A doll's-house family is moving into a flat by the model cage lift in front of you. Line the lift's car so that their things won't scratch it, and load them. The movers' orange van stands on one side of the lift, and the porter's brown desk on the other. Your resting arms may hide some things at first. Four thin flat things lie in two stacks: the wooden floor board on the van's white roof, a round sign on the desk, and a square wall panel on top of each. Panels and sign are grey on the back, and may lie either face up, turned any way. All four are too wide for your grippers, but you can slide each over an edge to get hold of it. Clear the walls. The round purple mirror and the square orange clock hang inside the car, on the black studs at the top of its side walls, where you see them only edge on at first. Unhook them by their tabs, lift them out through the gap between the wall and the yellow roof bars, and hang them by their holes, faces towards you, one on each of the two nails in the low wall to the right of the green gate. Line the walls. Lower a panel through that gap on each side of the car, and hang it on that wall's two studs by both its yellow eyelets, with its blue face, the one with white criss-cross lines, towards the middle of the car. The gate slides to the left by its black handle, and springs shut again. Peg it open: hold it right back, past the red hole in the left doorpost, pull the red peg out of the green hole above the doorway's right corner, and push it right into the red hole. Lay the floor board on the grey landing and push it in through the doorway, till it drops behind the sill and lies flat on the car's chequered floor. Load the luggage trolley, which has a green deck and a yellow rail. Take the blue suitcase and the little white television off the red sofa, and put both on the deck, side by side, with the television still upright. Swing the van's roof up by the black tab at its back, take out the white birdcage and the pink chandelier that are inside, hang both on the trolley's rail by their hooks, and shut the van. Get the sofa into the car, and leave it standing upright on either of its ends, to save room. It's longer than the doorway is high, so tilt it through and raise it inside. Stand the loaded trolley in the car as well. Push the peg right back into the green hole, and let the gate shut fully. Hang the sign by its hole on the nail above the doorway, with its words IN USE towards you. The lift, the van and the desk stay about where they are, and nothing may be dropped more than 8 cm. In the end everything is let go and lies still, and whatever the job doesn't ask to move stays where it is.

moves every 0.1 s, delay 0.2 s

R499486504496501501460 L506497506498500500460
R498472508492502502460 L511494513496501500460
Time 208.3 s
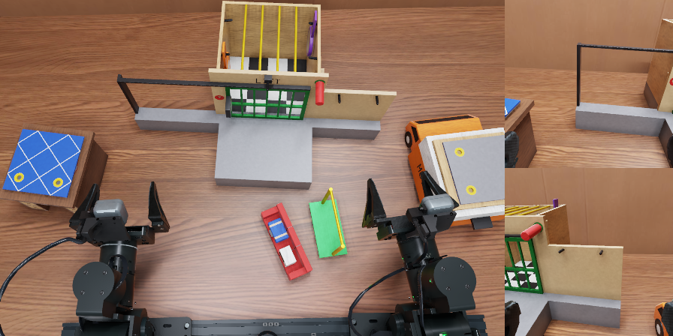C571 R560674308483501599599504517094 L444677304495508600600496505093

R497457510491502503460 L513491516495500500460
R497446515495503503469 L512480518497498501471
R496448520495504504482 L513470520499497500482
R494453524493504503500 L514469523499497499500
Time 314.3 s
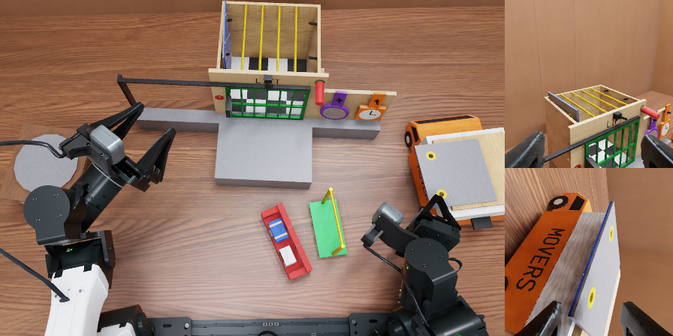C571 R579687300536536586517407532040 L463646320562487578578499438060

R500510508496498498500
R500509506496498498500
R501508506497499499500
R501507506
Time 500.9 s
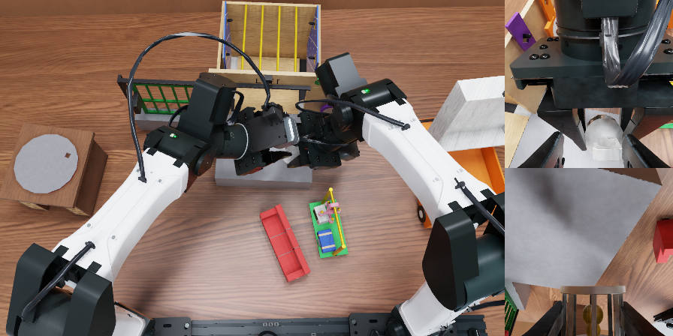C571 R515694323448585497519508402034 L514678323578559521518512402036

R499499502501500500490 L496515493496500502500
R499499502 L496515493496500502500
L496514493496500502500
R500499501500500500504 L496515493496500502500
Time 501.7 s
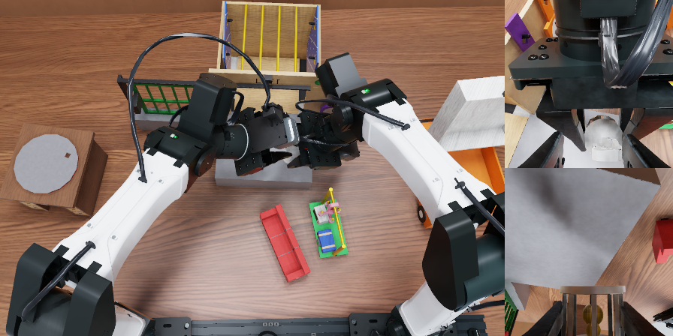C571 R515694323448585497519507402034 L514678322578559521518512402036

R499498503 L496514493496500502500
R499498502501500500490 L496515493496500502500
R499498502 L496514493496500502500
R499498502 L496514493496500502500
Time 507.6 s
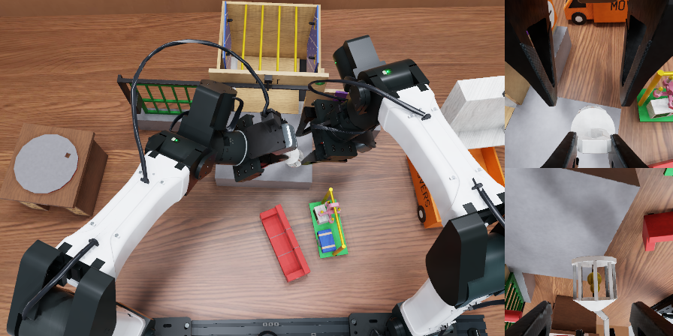C571 R520685324449586495518505402053 L513682320577561519518508402018

R502490497503499501500 L500498501
R502491497503499501500 L500498501
R502491497502499501500 L501498500
R502491497502499501500 L501498500
R502491498503499501500 L501498500
R502491498503499501500 L500498501
R502491497 L500498501
R502491497 L500498501
R502491497 L500498501
R502491497502499501500 L501498501
R502491497 L501498500
R502492498502499501500
R502493499
R501493499 L500498501
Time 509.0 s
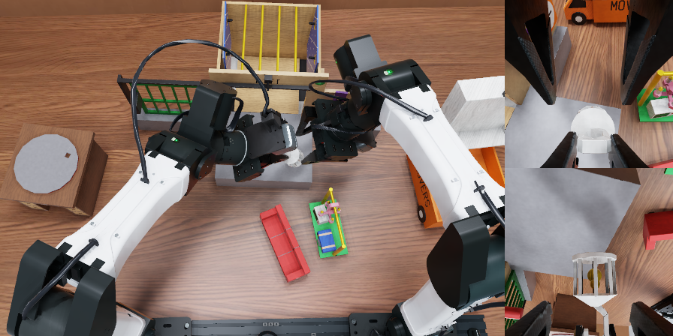C571 R520685324448586496518506402053 L513682320577561519518508402018

R510484497507494497507 L500498501
R518475496511489492507
R525467498516484489500
R528465500520482487500
R531469500520481485500 L507490496499493501500
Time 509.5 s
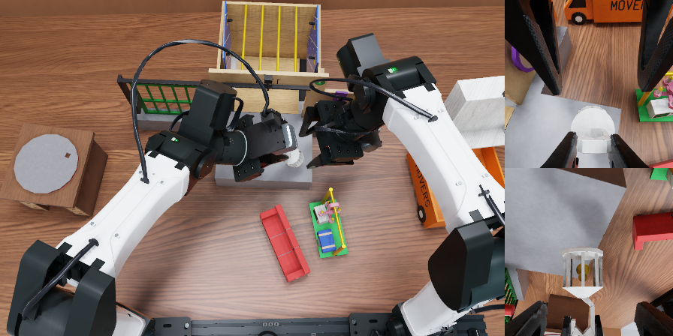C571 R523681322452588494524507403059 L513682320577561519518508402018

R533471500520481484500 L515482491496485503500
R537472502519480484500 L519475487494478504500
R540473502519480484500 L518473489493473505500
R542475503519479484500 L516471496493470505500
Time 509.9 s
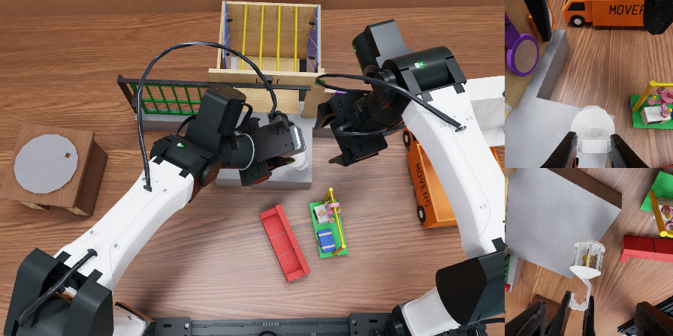C571 R529672321461592501539517410059 L515680319576562520520506402018

R543476503519479484500 L516469500494468505500
R546477504518478484500 L515467502495467504500
R548478504517478483500 L515466502496466503500
R534485502512483487500 L508475507499473502500
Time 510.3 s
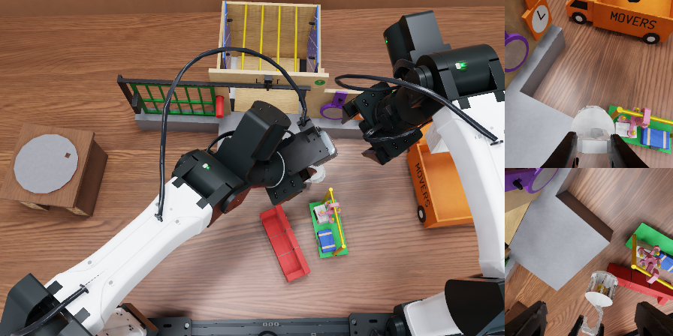C571 R542664321473595512559527423059 L524673310564571529542499409018

R533485501512482487500 L509479507499473502500
R537483501513481487500 L510483504496472505500
R531485501510485489500 L511486505498478503500
R532483501512484488500 L513482507499476502500
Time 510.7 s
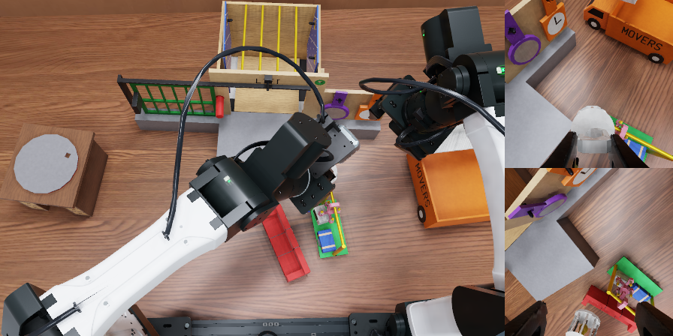C571 R553659323480596521573529438059 L529664307554575539561497421018

R535482503513482487500 L513481503498474504500
R530486502510486489500 L514485504500479502500
R531484501511484488500 L515484504500477501500
R534482503513482487500 L513485501498474503500
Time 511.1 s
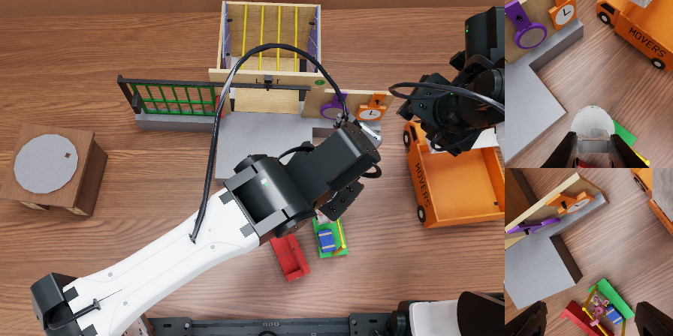C571 R564655324485594529582528451059 L534658304542580543575496434018

R528484502511485489500 L515487504500479501500
R528483501511483488500 L517493501501477500500
R532481503512481488500 L515497498499474502500
R526484502510484490500 L515498500501479501500
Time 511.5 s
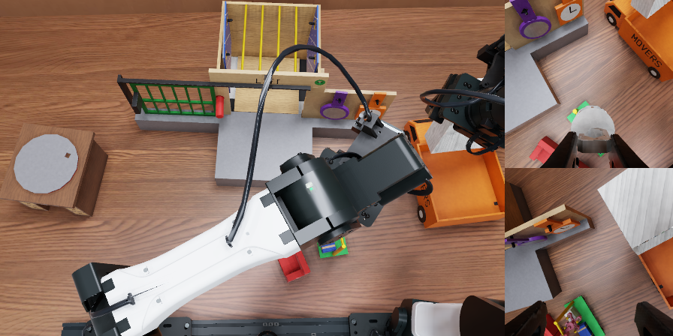C571 R574652325491592537590524464059 L538654301531584545585497448018

R523483502511482490500 L518512499502479499500
R524481503512481490500 L515523496502477501500
R522482502511484491500 L513523495502480501500
R519483502511484491500 L513531496502482501500
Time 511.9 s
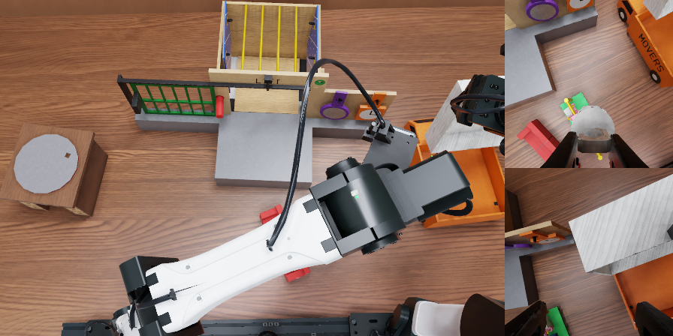C571 R584648326494589545596518478059 L542655297520586546593498464018

R518484502511483491500 L510534497503483501500
R521482502511483491500 L509542495503483502500
R514484502509486493500 L507538497503487503500
R516484505510484492500 L506541497503488504500
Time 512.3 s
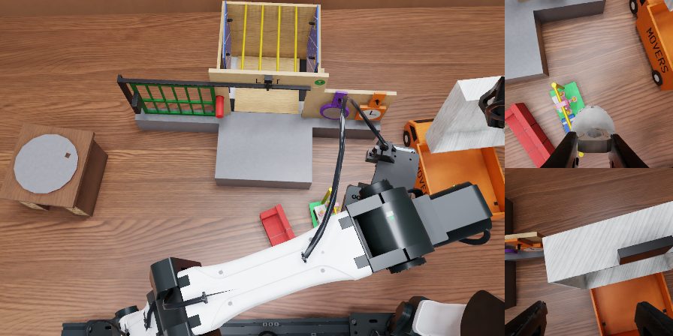C571 R593645326495585552599512490059 L546663293513587547598497479018

R521486506510483492500 L505541498504489503500
R520489506509485493500 L504537499504491503500
R511499510506488495500 L500537501504493504500
R503505513504490497500 L498534504504495504500
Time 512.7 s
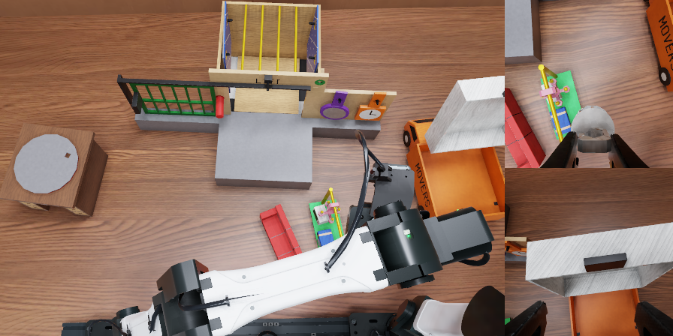C571 R600639326495580560600504502059 L548673290508588547599497489018

R501508511502493499500 L496530505504496504500
R499514509500495501500 L495524504505497504500
R499518509498497502500 L496519505505498503500
R498519508497498502500 L495515505505498502500
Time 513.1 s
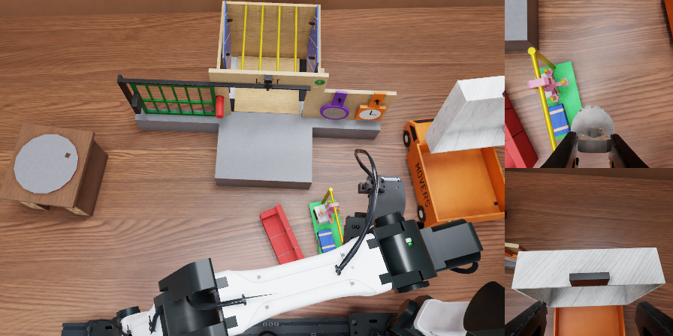C571 R602638329495576565599498510059 L548683289505589546600498493018

R499517507497498502500 L496511505505499502500
R498516505497498502500 L495507505505499502500
R497515504497498502500 L495505505505499501500
R497513503497498502500 L495505505506499501500
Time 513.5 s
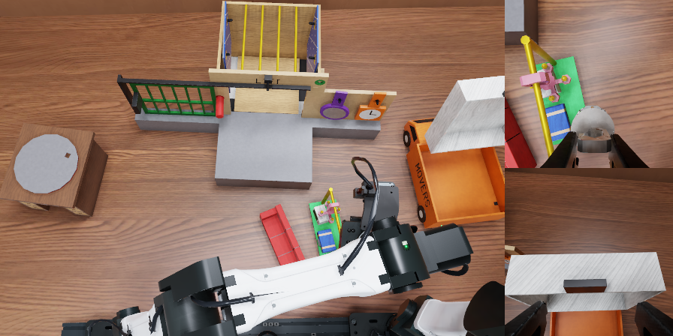C571 R603639331495576565599498510059 L548689289503589546600500493019

R497512503497498502500 L494504505506499501500
R497512503497498502500 L496498505506499500500
R497511503498498502500 L497494505506499499500
R497511503498498502500 L498491506506499499500
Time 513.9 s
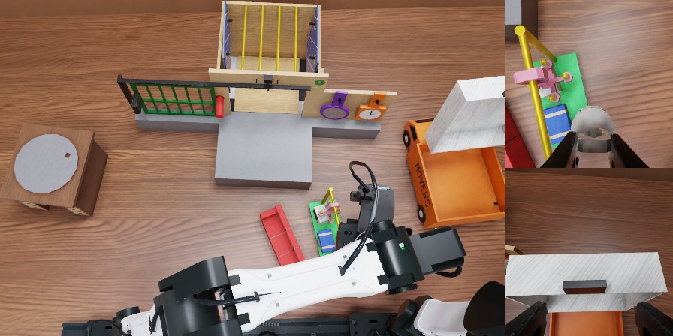C571 R603640331495576565599498511059 L547693289502589545600501493019

R497512503497498502500 L497492506506499499500
R497512503497498502500 L497492506506499500500
R497511503497498502500 L497492506506499500500
R497511503497498502500 L498492506506499500500
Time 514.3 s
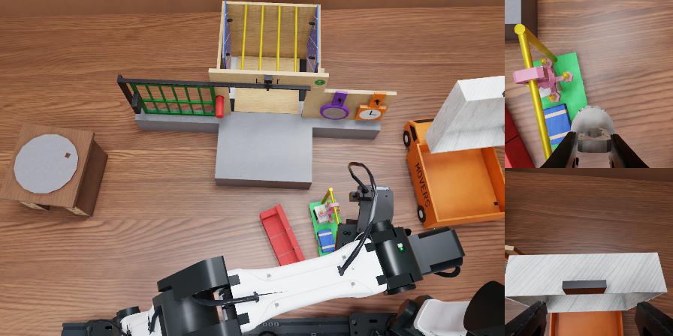C571 R603640331495576565599498511059 L547693289503589545600501493019

R497511503497499502500 L498492506506499500500
R497511503498499502500 L498492506506499500500
R497511502498498502500 L498492506506499500500
R497511502497498502500 L498492506506499500500
R497510501497499502500 L498493504505499500500
R497510502498499502500 L499494503503499499500
R497510502498499502500 L499497501
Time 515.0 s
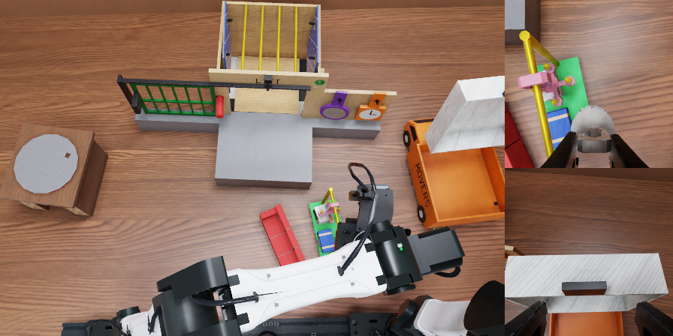C571 R603640331495576565599498511059 L546692290502588548600501494019

R497510501497499502500
R497510501497499502500
R497510502498498502500
R497509502498499502500
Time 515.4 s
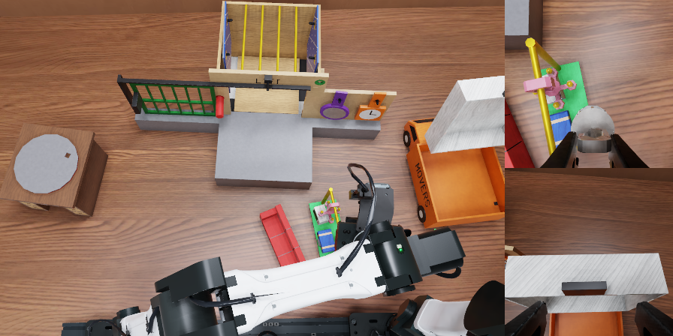C571 R603640331494576565599498511059 L546691290502587549600501494019

R497510501498499502500
R497510501498498502500
R497510501497498502500
R497509502498498502500
R497509502498499502500
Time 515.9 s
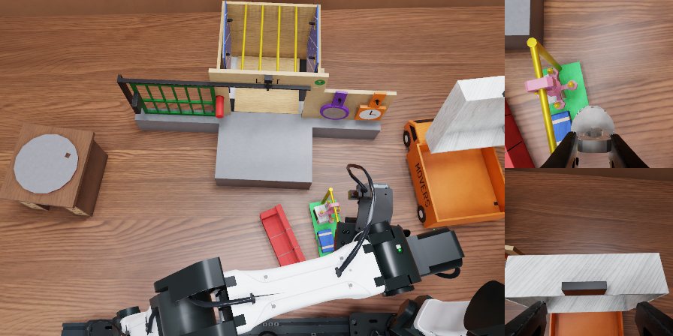C571 R603641331494576565599498511059 L546691290502587550600501495019

R497509502498499502500
R497509501498499502500
R497509501498498502500 L497500499
R497509501498498502500 L493500498
R497509502498499502500 L491499497
R497509502498499502500 L490499496
R497509501498499502500 L494500497
R497509501498498502500 L494501498500501501500
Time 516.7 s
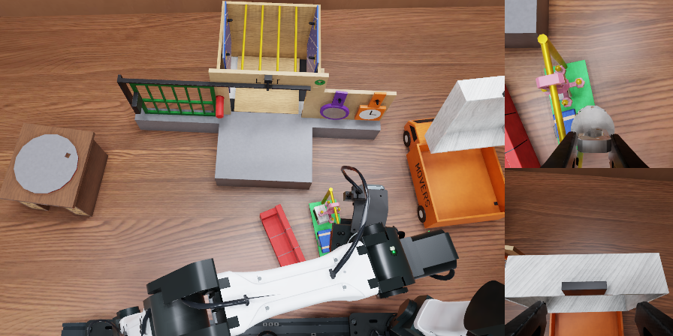C571 R603641331494576565599498511059 L544691289502587550600500495019

R497509501498498502500 L494501498
R497509502498499502500 L494501498
R497509502498499502500 L494500498
R497509501498499502500 L493501498
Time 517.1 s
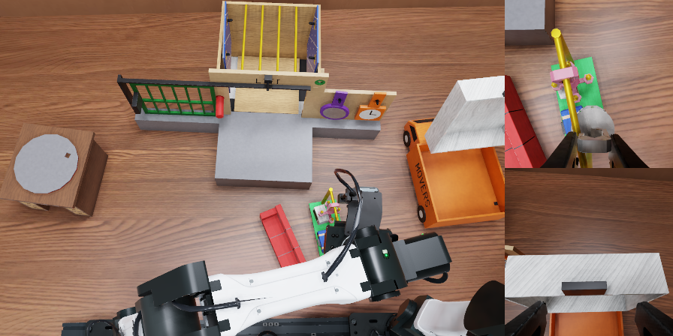C571 R603641331494576565599498511059 L541691288502587550600501494019

R497509501498499502500 L494501498
R497509501498498502500 L496501499
R497509502498498502500
R497509502498499502500
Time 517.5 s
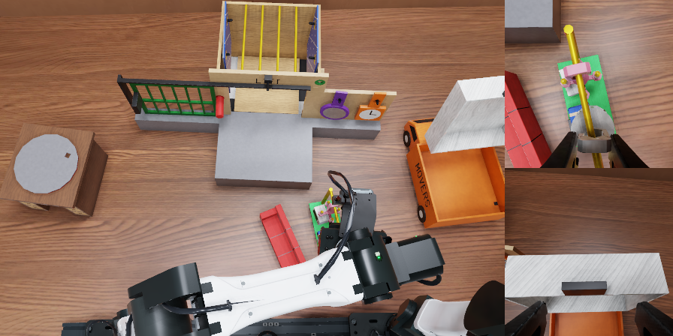C571 R603641331494576565599498511059 L539691288502587550600500494018

R497509502498499502500
R497509501498499502500
R497509501498499502500
R497509501498498502500
R497509501498498502500
R497509502498499502500
R497509502498499502500
R497509501498499502500
R497509501498499502500
R497509501498498502500
R497509501498498502500
R497509502498499502500
R497509502498499502500
R497509501498499502500
R497509501498499502500
R497509501498498502500
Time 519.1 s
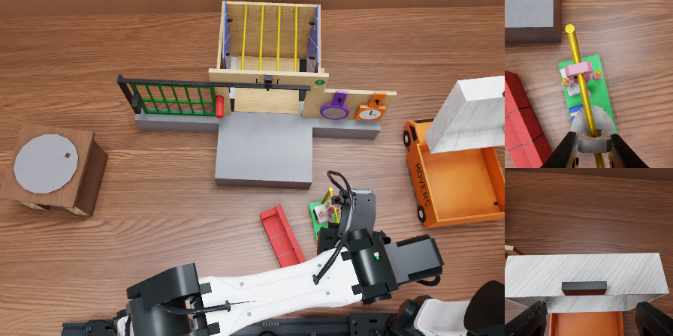C571 R603641331494576565599498511059 L539691288502587550600501494019

R497509501498498502500
R497509502498499502500
R497509502498499502500
R497509501498499502500
R497509501498499502500
R497509501498498502500
R497509501498498502500 L500503500
R497509502498499502500 L500506500500500502500
R497509502498499502500 L500507500
R497509501498499502500 L500510500499500503500
R497509501498498502500 L500513499499501504500
R497509501498498502500 L500514499499501504500
R497509502498499502500 L500514499499500504500
R497509502498499502500 L500513499499500504500
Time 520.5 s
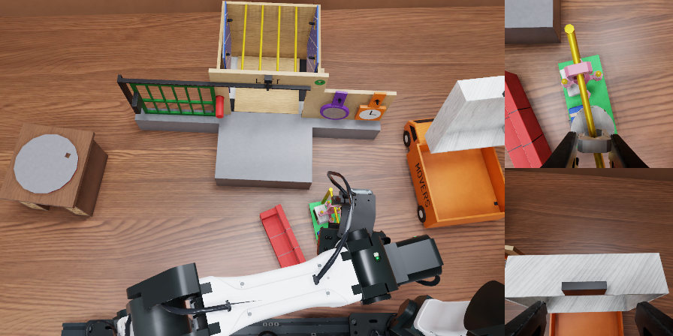C571 R603641331494576565599498511059 L539692288502587550600501494018

R497509501498499502500 L500511500499500503500
R497509501498499502500 L500510500
R497509501498498502500 L500509499
R497509501498498502500 L500509499
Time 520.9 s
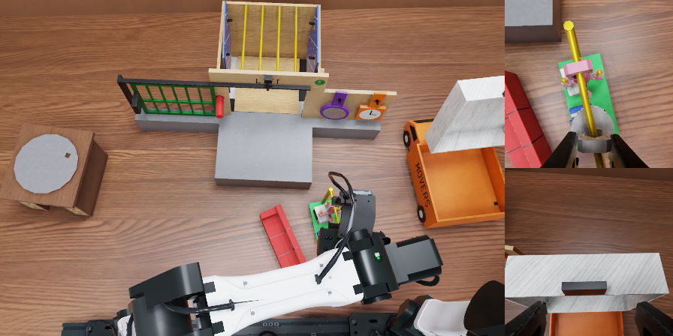C571 R603641331494576565599498511059 L539693288502587550600502494018

R497509502498499502500 L500509500
R497509502498499502500 L500509499
R497509501498499502500 L500509499
R497509501498498502500 L500509499
R497509501498498502500 L500509500
R497509502498499502500 L500509499
R497509502498499502500 L500508499
R497509501498499502500 L500507499
R497509501498499502500 L500507500
R497509501498498502500 L500507500
R497509501498498502500 L500506500
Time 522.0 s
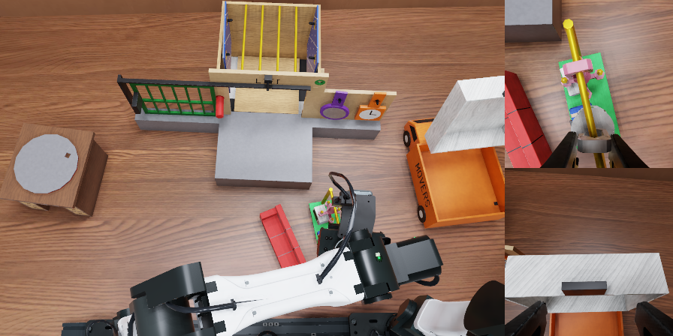C571 R603641331494576565599498511059 L539693288501587550600503494019

R497509502498499502500 L500504500
R497509502498499502500 L500504499
R497509501498499502500 L500504500
R497509501498498502500 L500504500
R497509501498498502500 L500504500
R497509502498499502500 L500504500
R497509502498499502500 L500504500
R497509501498499502500 L500503500
R497509501498499502500 L500502500
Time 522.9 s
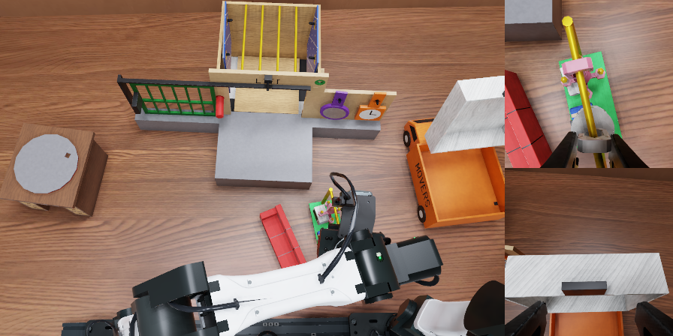C571 R603641331494576565599498511059 L539694288500587549600503494019

R497509501498499502500
R497509501498498502500
R497509501498499502500
R497507502
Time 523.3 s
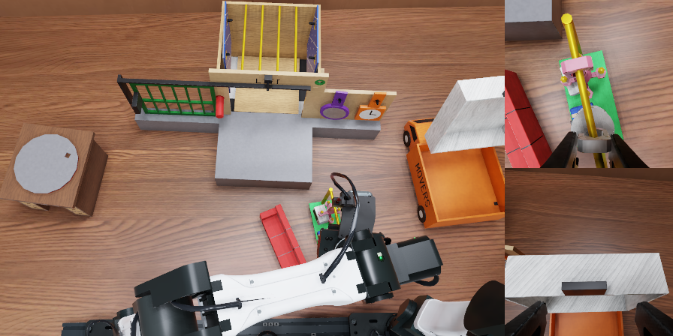C571 R603641331494576565599498511059 L539695288500587549600504493018

R497507502
R497507502
R497507502
R497507502
R497507502
R498507501
R498505501
R499503501
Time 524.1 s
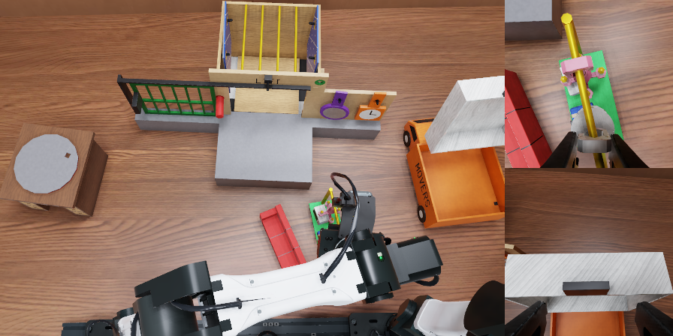C571 R603642332494577564599499511059 L539695288500587549600504493018

R499502501
R499502501
R499502501 L500500499500500500518
R499502501 L500500500500500500518
R499502501 L500500500500500500511
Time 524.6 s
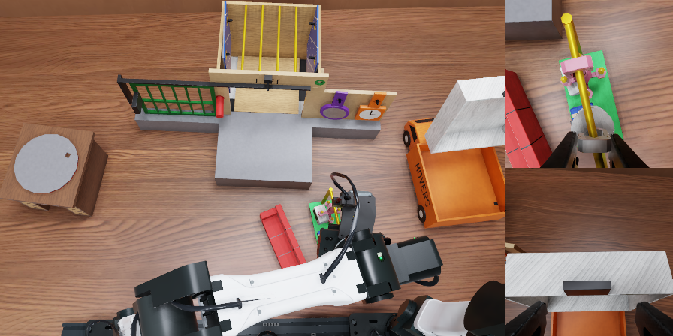C571 R603642331493577564599499511059 L539695288500587549600504493022

R499502501
R499502501
R499502501
R499502501
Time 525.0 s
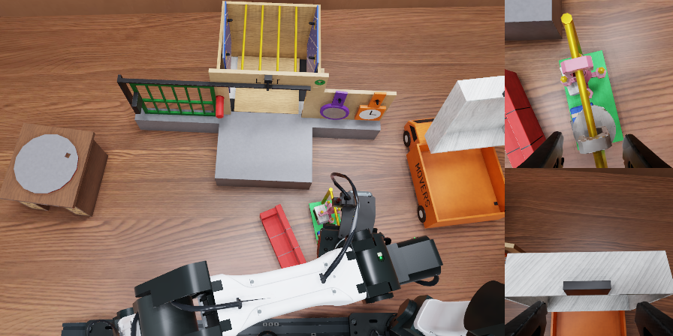C571 R602642332493577563599499511059 L539695288500587549600504493036

R499502501
R500502501 L500490498
L500481497
L502471496
L507463496501500496500
L507460493501500496500
L505458491500500496500
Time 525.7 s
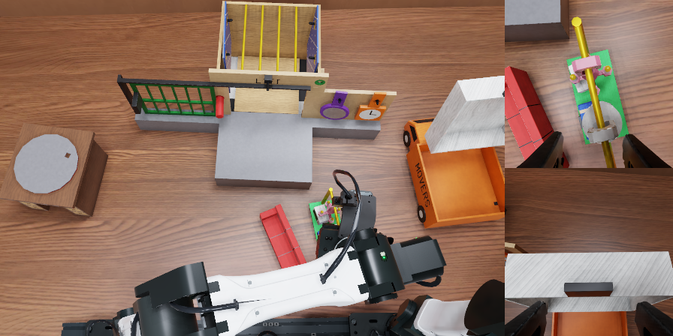C571 R602643332493577563599500512059 L538691287497587549599507493036

L503468494499506499500
L501479499497512502500
L497488501496518506500
L496488503495522508500
